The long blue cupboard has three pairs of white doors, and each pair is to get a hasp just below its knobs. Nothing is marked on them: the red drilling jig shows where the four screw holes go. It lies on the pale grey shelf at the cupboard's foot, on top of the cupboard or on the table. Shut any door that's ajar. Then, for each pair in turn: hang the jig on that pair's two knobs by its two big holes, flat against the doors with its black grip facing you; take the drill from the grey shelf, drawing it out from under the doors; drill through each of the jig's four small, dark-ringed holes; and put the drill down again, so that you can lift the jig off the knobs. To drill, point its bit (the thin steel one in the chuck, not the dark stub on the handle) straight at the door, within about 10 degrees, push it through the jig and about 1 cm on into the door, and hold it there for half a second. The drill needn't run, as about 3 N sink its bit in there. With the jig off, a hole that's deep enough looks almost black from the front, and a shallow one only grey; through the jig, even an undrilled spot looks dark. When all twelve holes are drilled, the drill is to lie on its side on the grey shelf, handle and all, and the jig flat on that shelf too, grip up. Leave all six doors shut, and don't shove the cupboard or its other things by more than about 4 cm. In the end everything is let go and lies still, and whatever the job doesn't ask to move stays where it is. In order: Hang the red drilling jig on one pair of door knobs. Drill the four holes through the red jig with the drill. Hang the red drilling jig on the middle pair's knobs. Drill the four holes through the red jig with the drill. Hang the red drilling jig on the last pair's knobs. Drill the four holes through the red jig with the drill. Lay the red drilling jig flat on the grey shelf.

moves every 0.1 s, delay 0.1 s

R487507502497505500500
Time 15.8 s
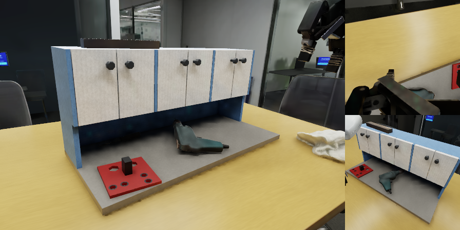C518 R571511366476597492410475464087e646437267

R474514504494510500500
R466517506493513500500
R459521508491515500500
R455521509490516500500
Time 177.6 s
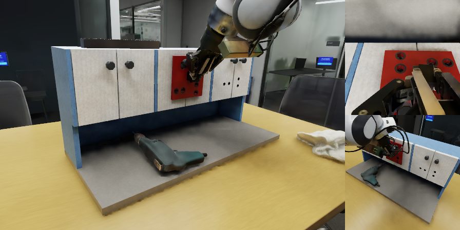C518 R516527428467584544420500440021e608427324

R503492496
R503492496
R503492496
R503492496
R503492496
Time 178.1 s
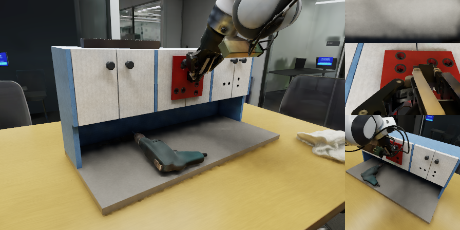C518 R516527428468584543420500440021e608427323

R503492497
R502493497
R502495497
R501498497
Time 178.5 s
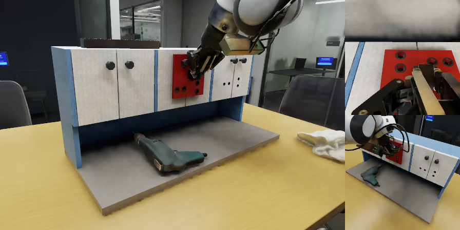C518 R517525428468584544420500440021e609427322

hold
hold
R499502501
R498501502
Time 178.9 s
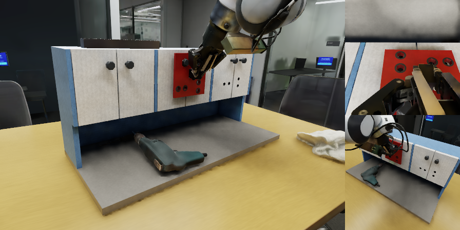C518 R517525427468584544420500440021e609426321

R498501502
R498501502
R498501502
R498501502
R498501502
R498501502
R498501502
R498501502
R498500502
R498500502
R498500502
R498500502
R498500502
R499500502
hold
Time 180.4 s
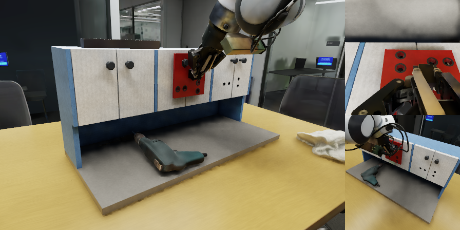C518 R517525427468584544420500440021e609426322

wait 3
R500498500
R501497499
R501497498
R502497497
R503497496
R503497495
R505497493
R507497490
R508497489
R509497487
R511497485
R511497484
R512497482
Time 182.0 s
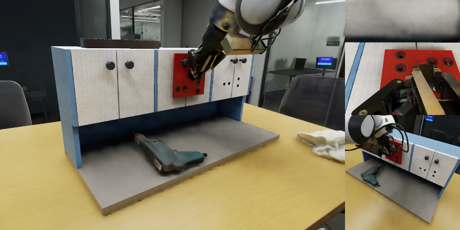C518 R517525427467584544420500440021e609426321

R513497481
R513497482
R511497484
R510497486
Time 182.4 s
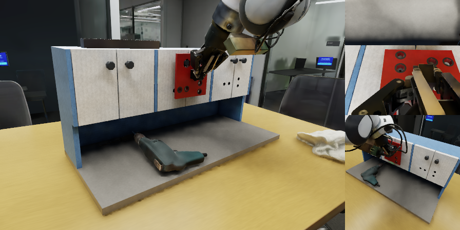C518 R518525425467584544420500440021e611426320

R508497488
R507497489
R507497490
R507497490
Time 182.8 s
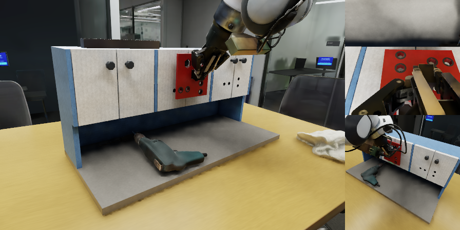C518 R519525424467584544420500440021e611425319

R506497491
R504497493
R502498496
hold
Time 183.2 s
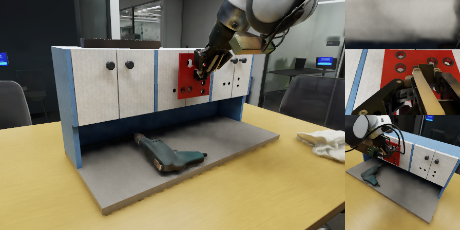C518 R521524422467584544420500440021e613425317

hold
R499501502
R499501502
R499501502
R499501502
R499501502
R499501502
R499501502
R499501502
R499501502
R499501502
R499500502
R499500502
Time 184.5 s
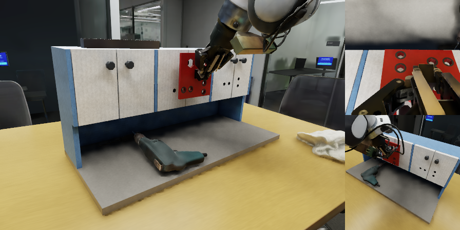C518 R521525421467584544420500440021e613425316

R499499502
R499499502
hold
hold
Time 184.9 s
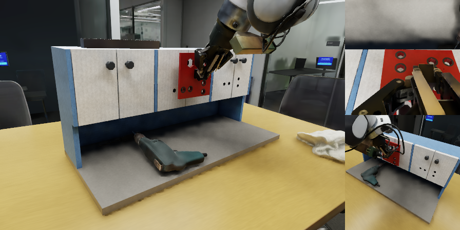C518 R521524422467584544420500440021e613425317

hold
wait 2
R495498486495499496490
R489495472490497493490
R486492466488497493490
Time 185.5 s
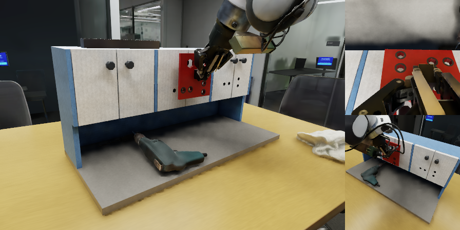C518 R521525421469585542419500441021e613425317

R475490463491496495490
R470491464495496497490
R467494464497497498490
R475497472
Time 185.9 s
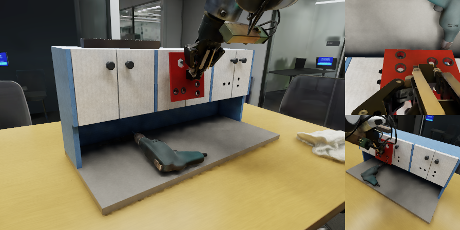C518 R513523411472590534421499438021e612425315

R474499475
R472500477
R466500475
R471501480
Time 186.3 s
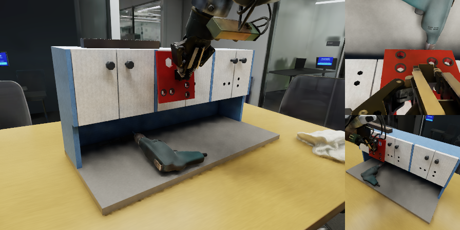C518 R505522403472590532422498438021e610425315

R469501479
R468501479
R464501476
R471501480
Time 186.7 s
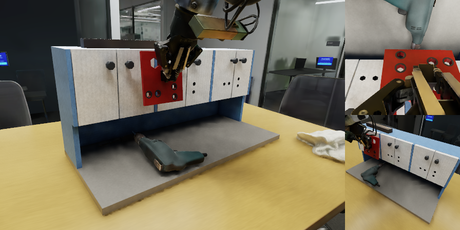C518 R495522396472590532422498438021e607426316

R469501480
R471501482
R471501482
R473501483
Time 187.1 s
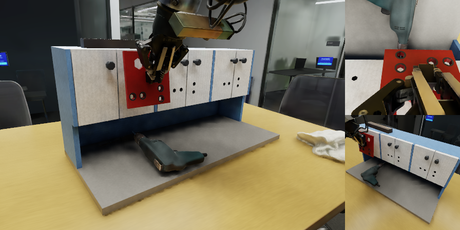C518 R486522389472591532422498438021e604427317

R478501487
R482501494
R484501498
R486501501
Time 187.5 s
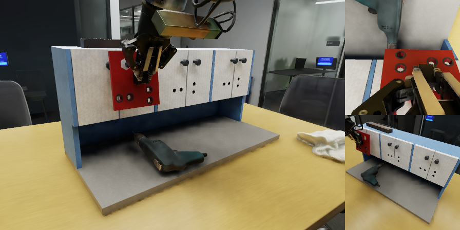C518 R480522385472591532422498438021e601428318

R487501500
R488502500
R488501499
R488501499
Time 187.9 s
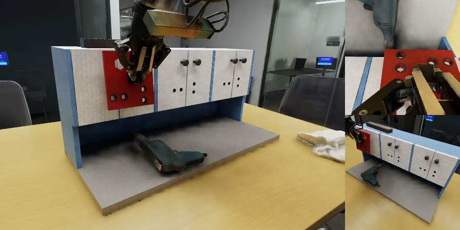C518 R476522385472591532422498438021e598429320

R490501499
R493501499
R496501499
R498501498
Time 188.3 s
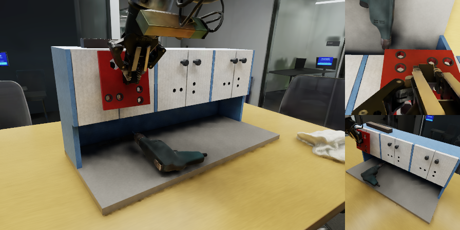C518 R474522386472591532422497438021e597430321

R499501498
R500500498
R500500498
hold
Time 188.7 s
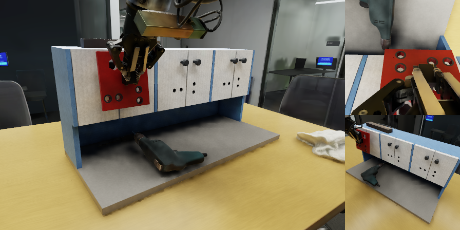C518 R473523385473591532422499438021e596430322

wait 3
R499500503
R498500505
R496500508
R495501509501500501490
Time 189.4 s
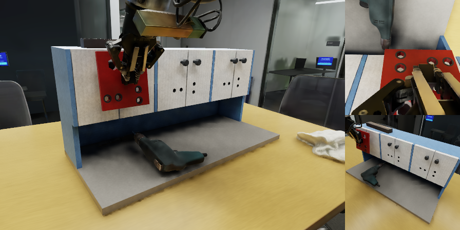C518 R473522385473591532422499438021e596430322

R496501508
R497501506
R498502504
R498503503
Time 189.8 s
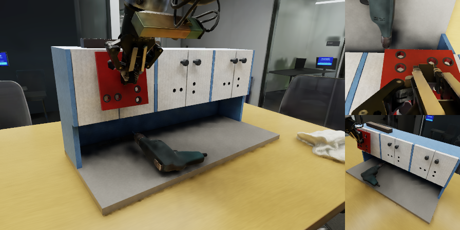C518 R472523387473591533421499438021e595430323

R498505503
R498506503
R496504505
R495502506502500503490
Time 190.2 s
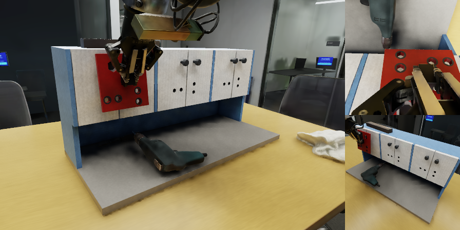C518 R472524387474591533421500438021e595431323

R495502506502500503490
R495502506501500503490
R496502504
R496502503
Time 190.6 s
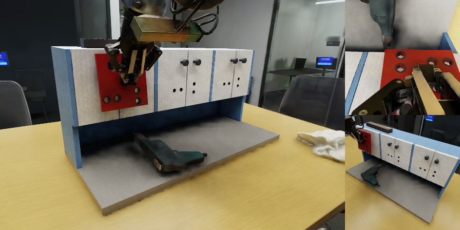C518 R472524388473590534421500439021e594431323

R497502503
R497502503
R498501502
hold
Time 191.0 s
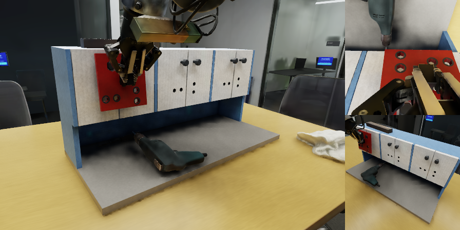C518 R471524388472590534421499438021e594431324

hold
hold
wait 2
R499501502502499501490
R496501505503499502490
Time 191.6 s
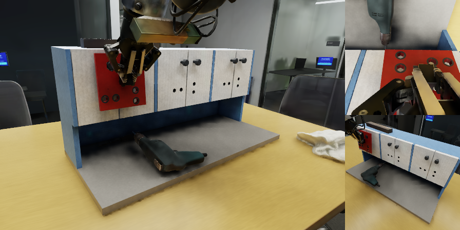C518 R471524389471589534421498438021e594431324

R495502508505500503490
R494502509505500503490
R496501506504500502490
R496500505504500502490
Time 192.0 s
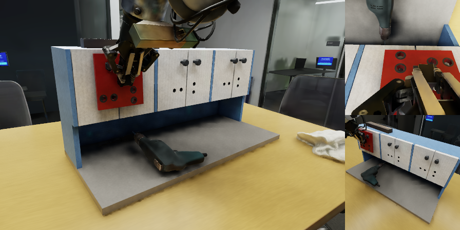C518 R469525391469587537422499438021e593432325

R496498505504501503490
R495497505504501503490
R497498503503500502490
R498498502
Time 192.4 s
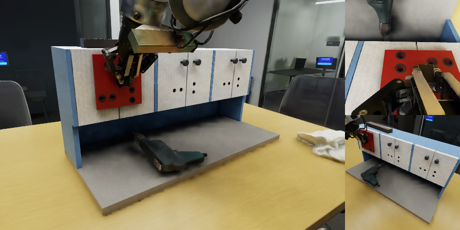C518 R468525393467586540421499438021e592432325

R498500501
R498503502
R498504502
R498504501
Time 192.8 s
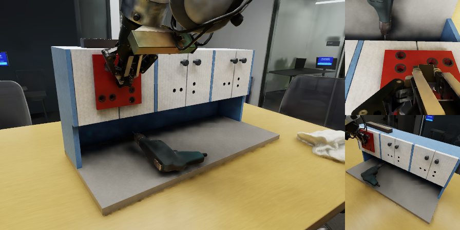C518 R468525393467585541421499438021e592432325

R499503501
R499502500
hold
hold
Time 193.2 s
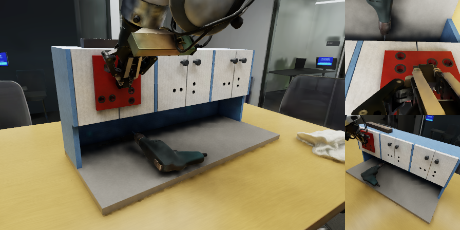C518 R468526393467585541422499438021e591433326

hold
R499502501
R499503501
R499503501500500501517
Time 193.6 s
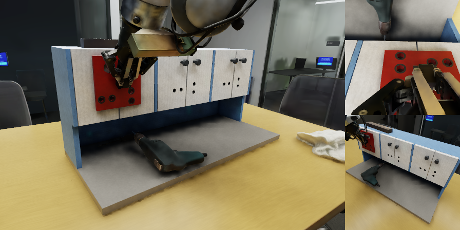C518 R468526393467585541422500438021e591433326

R499502501500500501517
R500502501500500500517
R501502500500501500509
R502501499
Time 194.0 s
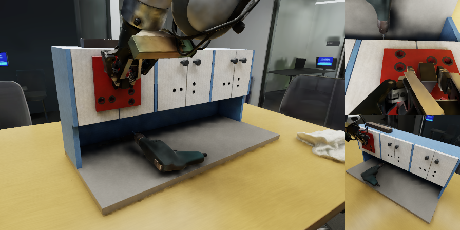C518 R467527394465584542422499437038e591433326

R501500498
R501500498
R502500499
R502500499
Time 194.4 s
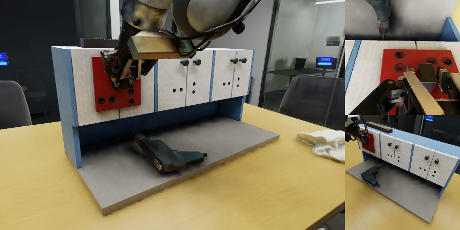C518 R467527393465584542422498438038e591433326

R502500500
R502500500
R509500491
R515500482
R525508476499501498540
R534514473497501498540
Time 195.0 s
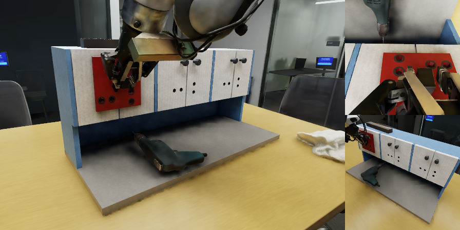C518 R468528391466584541421499438040e592432325

R534514477497501498540
R532522488495502498536
R528528499493502497527
R525535507492503497518
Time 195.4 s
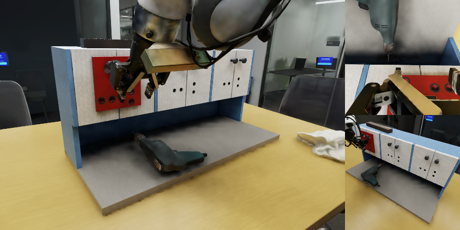C518 R477535386470587539420500440074e595431323

R518529509493501498508
R515532511492500498500
R513536511491500498500
R514539512491500497500
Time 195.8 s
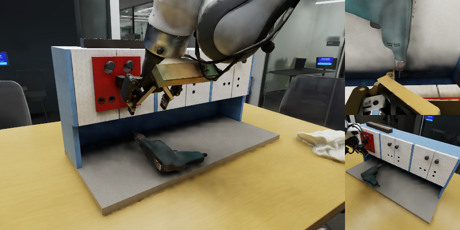C518 R484544389476591535418500443087e594432325

R510533511493500498500
R508530510493500499500
R506525509494499499500
R504521508494499500500
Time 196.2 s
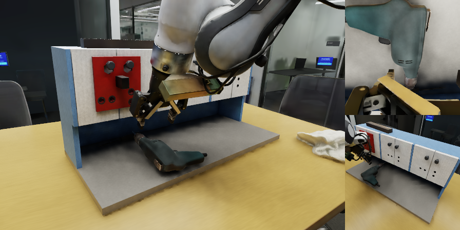C518 R489555392480594529416499446087e591434329

R502517508495499500500
R500514507496499500500
R498511507496498501500
R497509506497498501500
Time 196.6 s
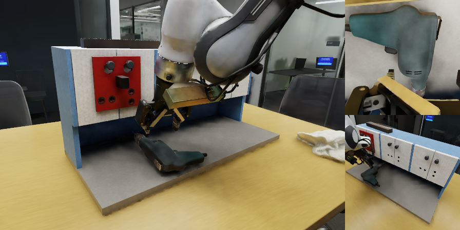C518 R492560393483595526415499447087e590436332

R496509507497498501500
R496508506497498501500
R496508506497498501500
R495506506497498501500
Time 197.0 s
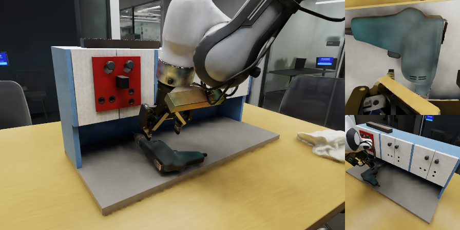C518 R493563394484596524415499447087e589436333

R494504505497498502500
R493502505498498502500
R493500504498498502500
R492499503498498502500
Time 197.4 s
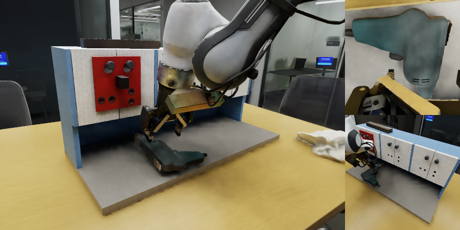C518 R494564395484596523415499448087e589437334

R492499503498498502500
R493499503498498502500
R494500503
R496501502
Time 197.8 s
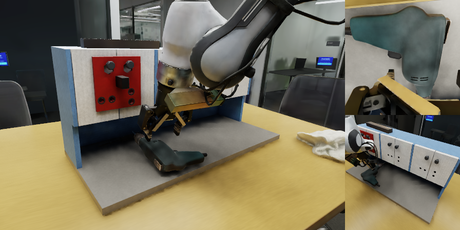C518 R493564395483596522415498447087e588437335

R497501500
R498501499
hold
hold
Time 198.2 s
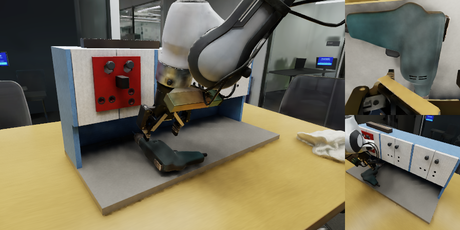C518 R492564395482596521416496446087e588438336

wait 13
R500509501
R499518502
R498527503
R497533504
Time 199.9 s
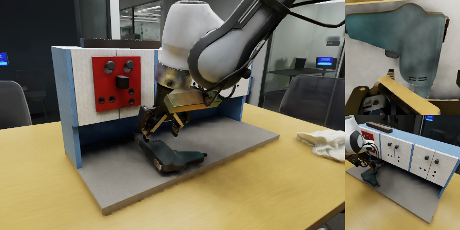C518 R492566395482596521416496446087e588439336

R496527504
R495525504
R493521505
R493516505
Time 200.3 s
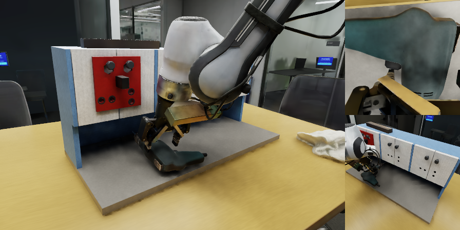C518 R492573396482596520416496446087e585442339

R493515504
R494514504
R494514504
R495514504
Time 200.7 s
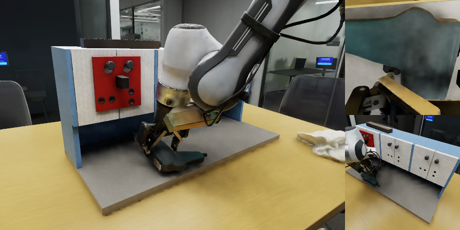C518 R491577396482596520416496446087e583443340

R495514504
R495514504
R495512504
R495510504
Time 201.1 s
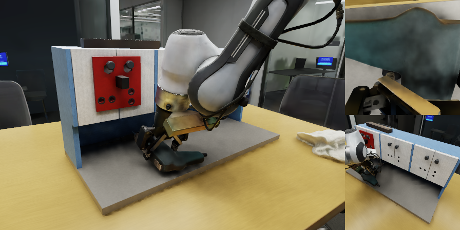C518 R491579396482596520416496446087e581445341

R495507503
R495505503501501500495
R496504503501501500495
R496504502
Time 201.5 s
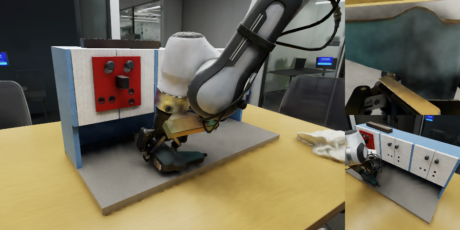C518 R491580397482596520416496446083e581446342

R497504502
R498504501
R499502501
hold
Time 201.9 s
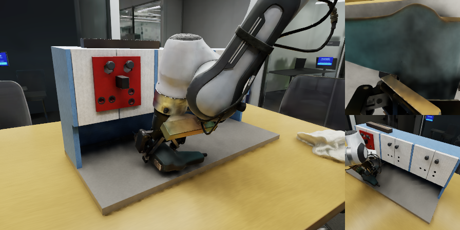C518 R490582397482596521416496446081e580447342

hold
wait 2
R501499499500500500493
R501499499500500500493
R501499499500500500488
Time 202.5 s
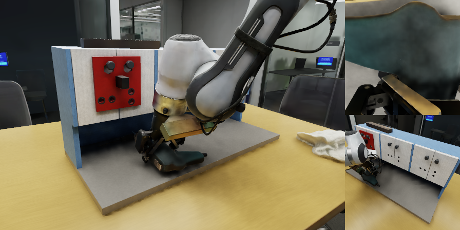C518 R490582398482596521416496446077e579447342

R501499499500500500494
R501499499500500500488
R500499497500500500493
R500499497500500500460
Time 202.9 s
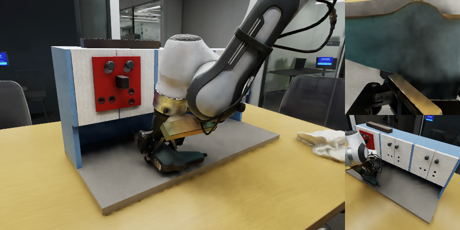C518 R490582398482596521416496447068e580447342

R500499497500500500460
R500499497500500500460
R500499497
R500499497
R500499497
R500499497
R500499497
R500499497
R500499497
R500499497
R500499497
R501492495
R503485493
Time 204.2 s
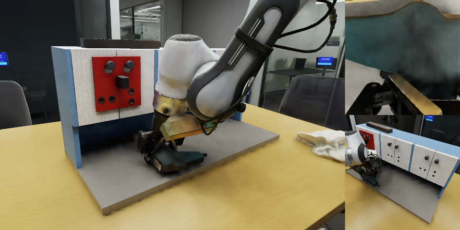C518 R490582398483596521416497447068e580447342

R508477488
R513468485
R519465479500499500490
R525462475
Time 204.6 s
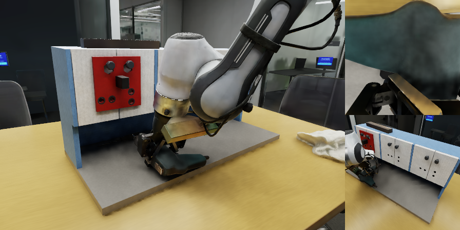C518 R491581391483596520416496446068e581444340

R525465478
R527466476501500500490
R527467474
R523468477501500500490
